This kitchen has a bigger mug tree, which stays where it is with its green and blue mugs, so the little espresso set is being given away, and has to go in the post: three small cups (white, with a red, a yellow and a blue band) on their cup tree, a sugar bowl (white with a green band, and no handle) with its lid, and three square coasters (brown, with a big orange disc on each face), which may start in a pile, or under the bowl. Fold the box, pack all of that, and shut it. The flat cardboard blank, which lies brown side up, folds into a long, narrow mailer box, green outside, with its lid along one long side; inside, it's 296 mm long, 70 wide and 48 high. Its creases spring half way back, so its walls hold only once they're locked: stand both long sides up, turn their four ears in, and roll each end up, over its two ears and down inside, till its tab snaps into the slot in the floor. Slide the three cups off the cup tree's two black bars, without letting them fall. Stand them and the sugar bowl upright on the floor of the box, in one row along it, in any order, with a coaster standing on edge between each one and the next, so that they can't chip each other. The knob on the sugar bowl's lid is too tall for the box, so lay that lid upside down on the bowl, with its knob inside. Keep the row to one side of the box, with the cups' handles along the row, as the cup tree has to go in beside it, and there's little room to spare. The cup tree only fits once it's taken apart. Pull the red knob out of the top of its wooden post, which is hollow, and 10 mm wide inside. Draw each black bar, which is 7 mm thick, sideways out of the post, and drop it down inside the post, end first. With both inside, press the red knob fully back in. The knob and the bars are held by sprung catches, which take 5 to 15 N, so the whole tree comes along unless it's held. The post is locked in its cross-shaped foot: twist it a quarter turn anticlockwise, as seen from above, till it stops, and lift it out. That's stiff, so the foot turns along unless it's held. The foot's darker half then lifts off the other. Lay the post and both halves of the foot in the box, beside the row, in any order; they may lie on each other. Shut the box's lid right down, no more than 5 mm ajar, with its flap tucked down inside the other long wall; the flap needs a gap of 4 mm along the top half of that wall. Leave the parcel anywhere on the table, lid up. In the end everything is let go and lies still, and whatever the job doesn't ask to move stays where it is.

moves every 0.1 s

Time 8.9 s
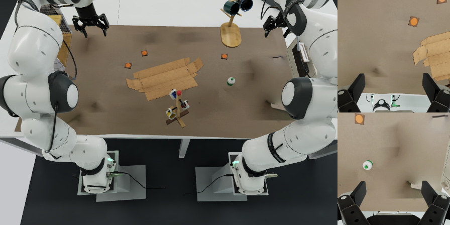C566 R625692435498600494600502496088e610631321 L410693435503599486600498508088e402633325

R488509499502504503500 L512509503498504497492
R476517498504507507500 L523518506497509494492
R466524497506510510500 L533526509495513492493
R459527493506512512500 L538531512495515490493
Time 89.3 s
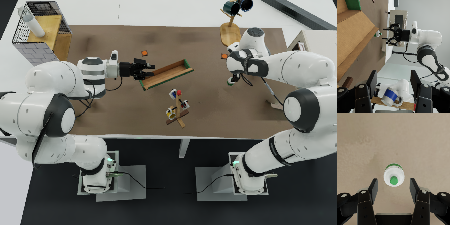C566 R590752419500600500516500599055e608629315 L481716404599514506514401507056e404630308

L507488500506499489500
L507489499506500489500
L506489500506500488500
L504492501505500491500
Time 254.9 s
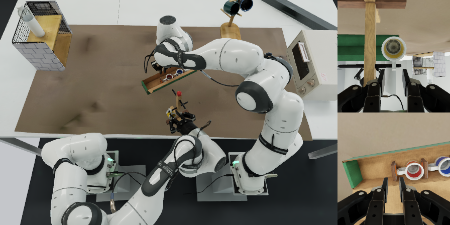C566 R490742420488599494594513531024e578644341 L503730353451542577415500447030e437686234

R525468470485520512508
R524468470485520511500
R524470469485520510500
R523471469484520510500
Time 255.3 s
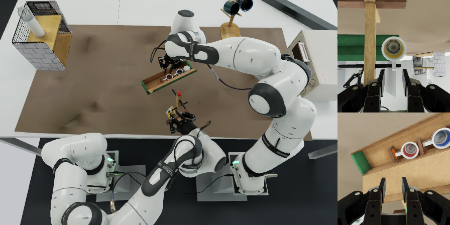C566 R496733414475596485596526508030e586638334 L503730353451542577415500447030e437686234

R523473468483520510505
R524474468483520510505
R525476469482519510507
R526476469482519510500
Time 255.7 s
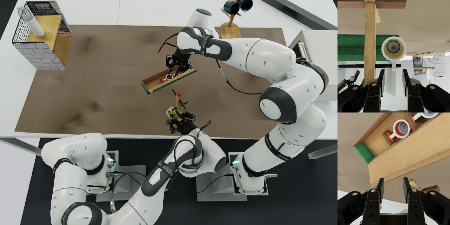C566 R503728407463590477592534483035e592634327 L503730353451542577415500447030e437686234

R527478468481518509500
R527479468481518509500
R527480467480517509500
R527482467480517509500
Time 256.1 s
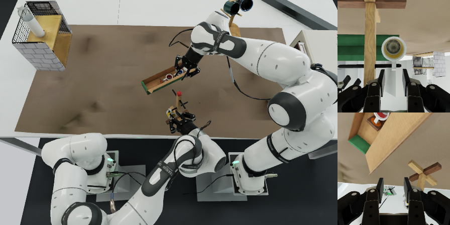C566 R511724400453583469586535462036e596631321 L503730353451542577415500447030e437686234

R527482467480517509505
R526483468479517509505
R526482467479516509506
R526481468478515509500
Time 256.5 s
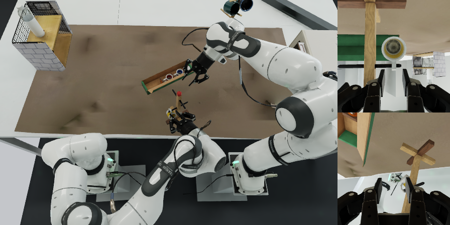C566 R520723391442572462575529441041e601629314 L503730353451542577415500447030e437686234

R525481469478514508500
R524480470478514508500
R515482479485510507500
R513481481486509507500
